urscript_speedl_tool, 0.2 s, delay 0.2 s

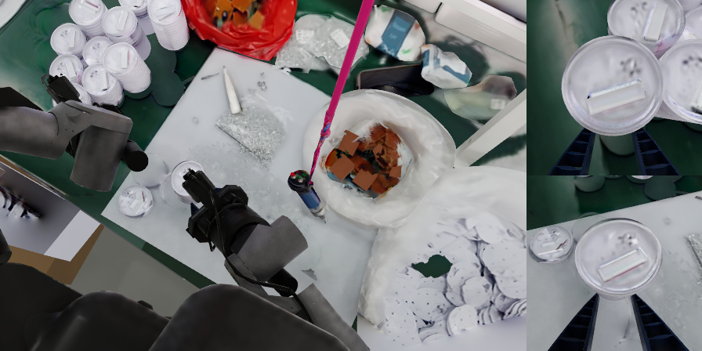R -117 1109 212, -44 76 47, 73 0 69, 39. L -345 1106 364, -36 83 43, 76 -1 65, 39. Camera 1136, 0 97 23, 100 0 0

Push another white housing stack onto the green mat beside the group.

speedl(in_tool([0.000, -0.001, 0.000, 0.00, 0.00, 0.00]), a=5) # right
rq_move(156) # right
speedl(in_tool([0.003, 0.001, 0.001, 0.00, 0.00, 0.00]), a=5) # left
rq_move(158) # left
